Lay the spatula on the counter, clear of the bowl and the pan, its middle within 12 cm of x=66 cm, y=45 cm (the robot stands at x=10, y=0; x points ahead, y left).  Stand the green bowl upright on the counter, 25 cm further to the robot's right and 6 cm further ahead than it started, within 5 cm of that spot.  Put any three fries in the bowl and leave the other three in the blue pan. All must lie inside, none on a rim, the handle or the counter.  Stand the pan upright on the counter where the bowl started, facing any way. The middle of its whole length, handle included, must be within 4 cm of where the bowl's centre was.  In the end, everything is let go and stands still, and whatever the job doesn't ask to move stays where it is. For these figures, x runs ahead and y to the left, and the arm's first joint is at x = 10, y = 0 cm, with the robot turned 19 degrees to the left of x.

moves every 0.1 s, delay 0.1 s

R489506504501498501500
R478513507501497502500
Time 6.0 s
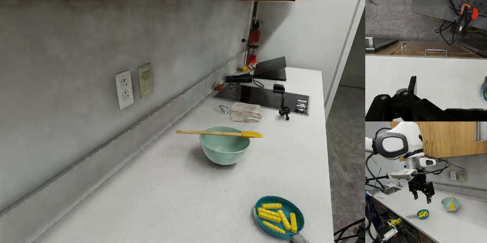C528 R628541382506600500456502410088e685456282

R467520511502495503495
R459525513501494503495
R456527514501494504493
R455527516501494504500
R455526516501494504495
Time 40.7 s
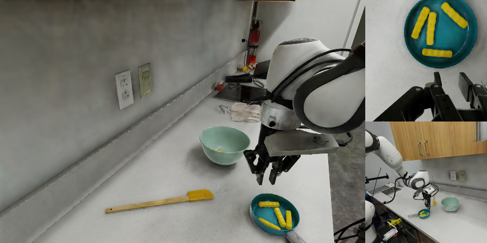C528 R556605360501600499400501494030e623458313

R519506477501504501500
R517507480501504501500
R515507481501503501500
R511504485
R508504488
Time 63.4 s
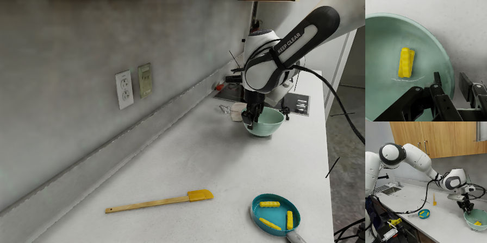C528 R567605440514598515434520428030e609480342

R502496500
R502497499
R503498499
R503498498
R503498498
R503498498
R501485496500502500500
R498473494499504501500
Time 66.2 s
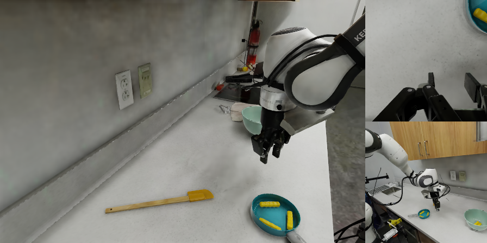C528 R564600381509600503412510453045e624459318

R499503446501509505506
R499503447501509506500
R499504447501509506500
R499504447501509506500
R499504447500509505500
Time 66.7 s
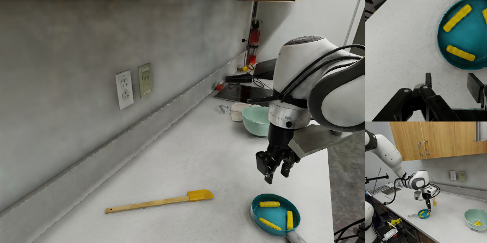C528 R563603363507600502408507461052e627456314

R499503449500509505500
R500501461500508505500
R500501466500507505506
R500500470500507505506
R500500471500507505500
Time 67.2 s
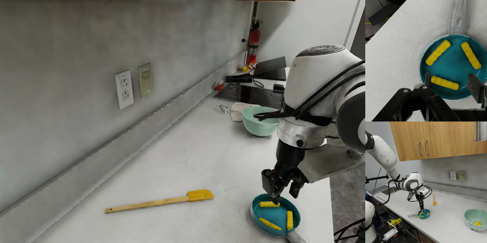C528 R562605348505600501406505467055e630455311

R500500472500507505500
R500500478500506505500
R500500481500505504500
R500499484500505504500
R500499484500505504500
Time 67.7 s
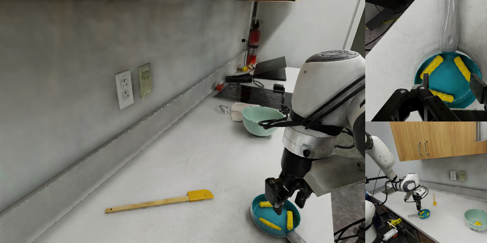C528 R562606342504600501405504470058e631454309

R500499483499505504500
R500500482499505504500
R500500482499505504500
R500499485500504504500
R500499488500504504500
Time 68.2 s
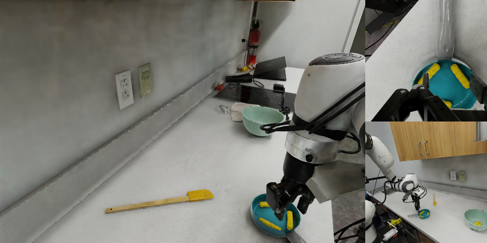C528 R562606338503600500404503472058e631454309

R500498491500504504500
R501498493500504504500
R501498493500503504500
R501498493500503504500
R501498493500503503500
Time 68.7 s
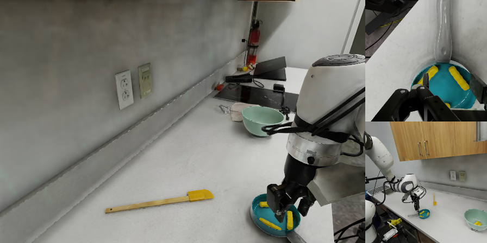C528 R561606337502600500404502473058e631454308

R501498495
R501498497
hold
hold
R499501502
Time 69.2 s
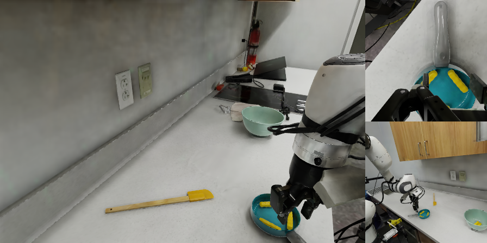C528 R562605335499600500403500475058e633453308

R499501502
R499501502
R499501502
R499501502
R499501502
R499501502
R499501502
R499501502
R499501502
R499501502
R499502501
R499502501
R500502501
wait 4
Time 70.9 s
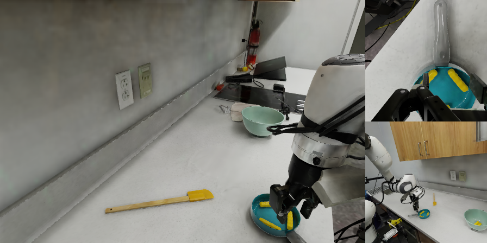C528 R562606336500600500403500476058e632454308

R504506490500497500500
R508510483500496500500
R508511481500495500500
R509515481500496500500
R508516484500497501500
R507517487
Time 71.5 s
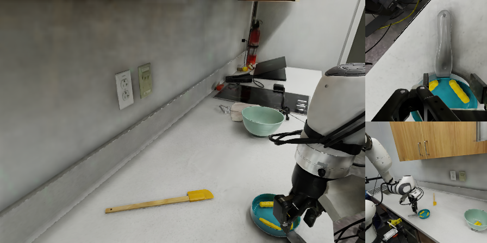C528 R563609331501600501404501472058e630454307

R506515489499498501500
R505513492
R504512494
R503511496
R502511497
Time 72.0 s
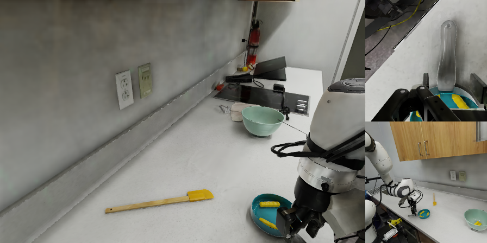C528 R564614329501600500404501471058e626456307

R502511498
R502508499
R501505500
R501502500
hold
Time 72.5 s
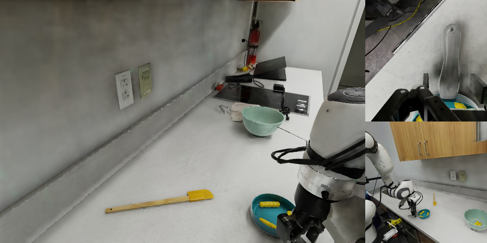C528 R565617329501600500404501471058e623457306

hold
hold
hold
R501499500500499501460
R502499500500500500460
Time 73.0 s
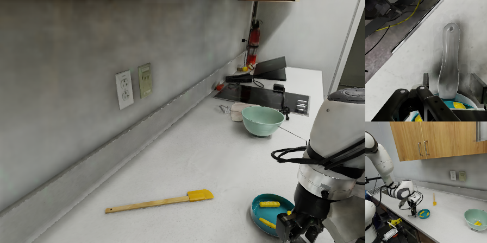C528 R565617329500600500405500470056e623457307

R502499499500500500460
R502499499500500500460
R502499499500500500463
R501499499500500500473
R501499499500500500473
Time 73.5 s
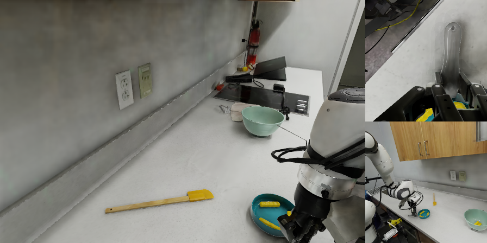C528 R565617329500600500405500470027e623457307

R501499499500500500473
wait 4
R499490506
R496480513
R491476526
R487474535
R483480542
R481486547
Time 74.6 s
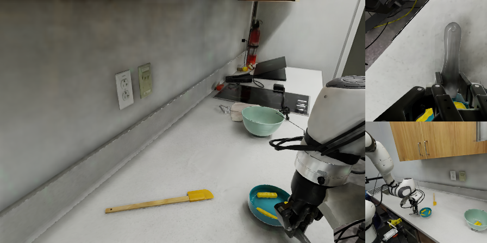C528 R562612336498600500404498471027e626456308

R481493549
R481498549
R480503550500499497490
R479506550500499497490
R477507550499499497490
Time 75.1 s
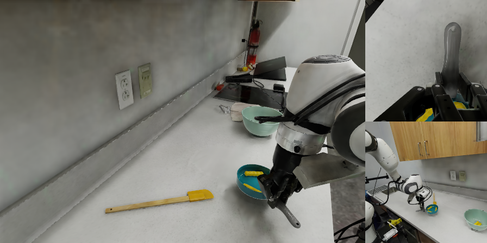C528 R557608352497600501404498470027e625457312

R477507550499499497490
R476507550499500497490
R476507549499500497490
R476507549498500497490
R476507549498499497490
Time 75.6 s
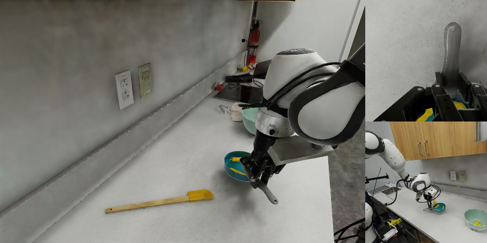C528 R550608368498600501404498471027e618462318

R476507550498499497490
R476508550
R476508550
R476508549
R480508536
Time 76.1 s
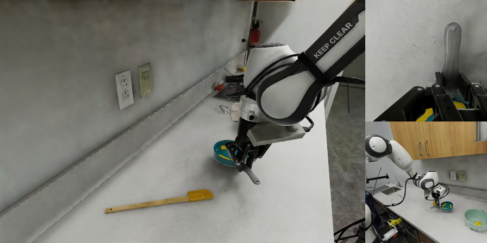C528 R544608384498600501404499470027e613467324

R481511532
R483514528
R484514525
R485516523
R487517519
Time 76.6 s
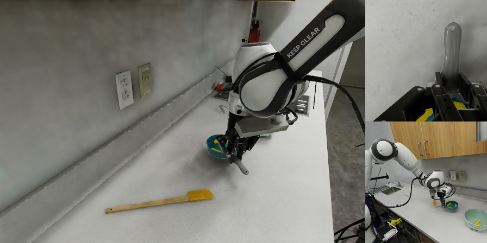C528 R540610394499600502404500470027e608472328

R488516515
R489514511
R490513509
R490513508
R491513508
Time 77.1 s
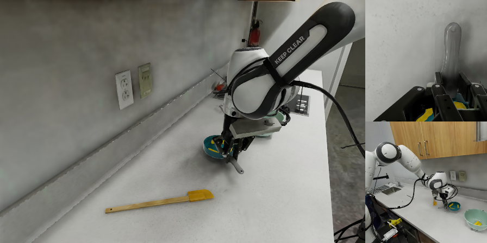C528 R539614397499600502404500470027e605476330

R492514508
R492513507
R493511506
R493509504
R493507503
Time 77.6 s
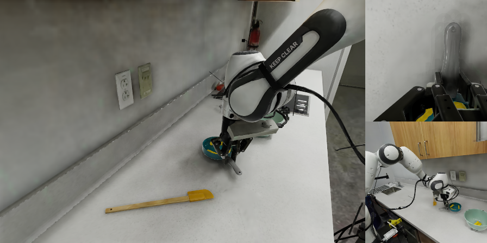C528 R538616399500600502404500470027e604478332

R493506503
R493505503
R494505503
R495505503
R496505502
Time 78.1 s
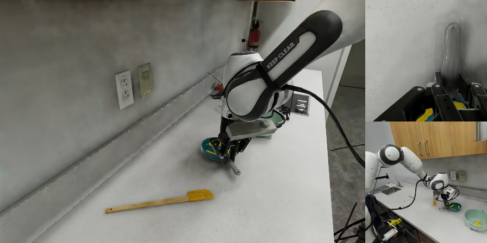C528 R537617399500600500405500470027e603479332

R498503501
hold
hold
hold
R501500499
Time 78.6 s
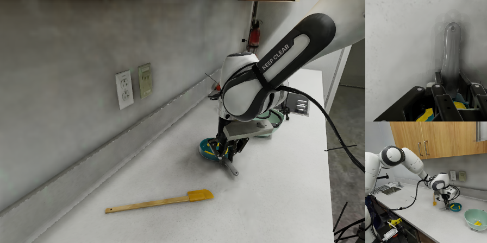C528 R536617400500600500405500470027e602480333

R501500499
R501500499
R501500499
R501500499
R501500499
R501500499
R501500499
R501500499
R501500499
R501500499
R501500499
R501500499
R501500499500500500519
R501500499500500500519
R501500499500500500519
R501500499500500500512
hold
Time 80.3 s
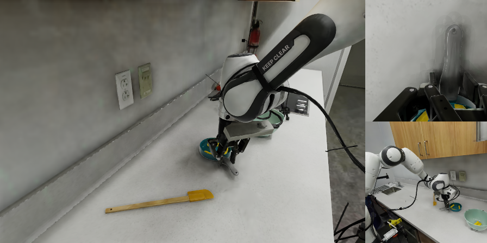C528 R537618399501600499405500470046e602480333

R499498501
R499498501
R499498501
R499498501
R499498501
R499498501
R499498501
R499486501501500501506
R500474501501500501506
R503462499501500501513
R509455496500500500507
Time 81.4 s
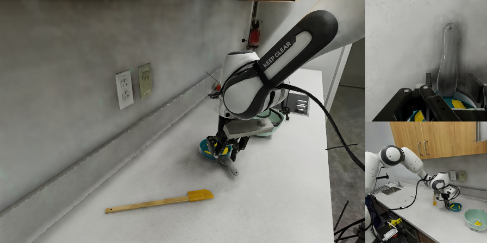C528 R535615400499600500405499470052e604479332

R520454490500500498514
R528456486500500497507
R531464483500500497511
R532471482500500497500
R526482485500500496500
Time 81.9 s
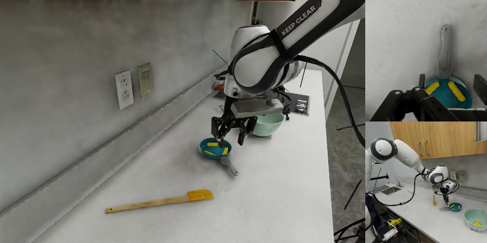C528 R539600398497600499405497470069e611470329

R520490489501500496500
R513496493501500496500
R510500495501500497500
R508501497501500497500
R508500498501501497500
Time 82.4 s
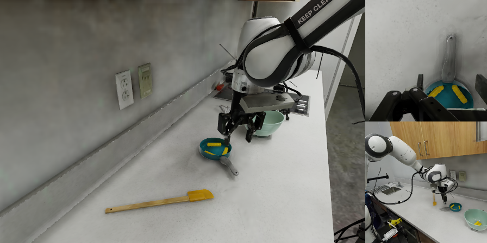C528 R543596396498600499405497469071e615466326

R506499499501501497500
R504498499
R502498499
hold
hold
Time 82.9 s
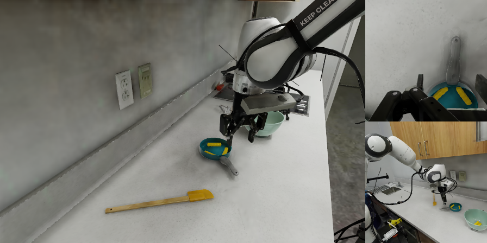C528 R544596395500600500405500470071e615466326

hold
hold
hold
hold
hold
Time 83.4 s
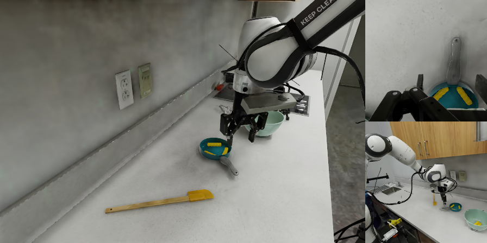C528 R544596395500600500405500470071e615466326

hold
hold
hold
hold
hold
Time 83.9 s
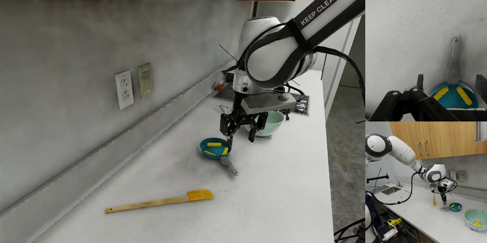C528 R544596395500600500405500470071e615466326

hold
hold
hold
hold
hold
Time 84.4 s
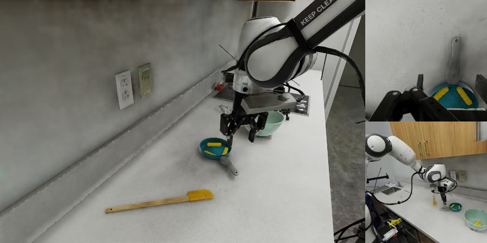C528 R544596395500600500405500470071e615466326

done
